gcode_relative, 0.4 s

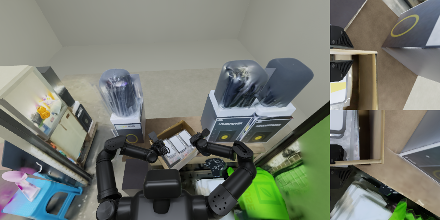R 461 -314 180, 15 -23 -96, -83 -56 0, 7. L 478 67 257, 46 28 -85, 54 -84 2, 23. Camera -73 -33 1329, 66 0 -75, -3 -100 -3

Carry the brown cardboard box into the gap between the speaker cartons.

T1 G91 G1 X0.0 Y-0.2 Z0.0 A0.0 B0.0 C0.0 S0.0
T2 G91 G1 X0.0 Y-0.2 Z0.5 A0.0 B0.0 C0.0 S23.8
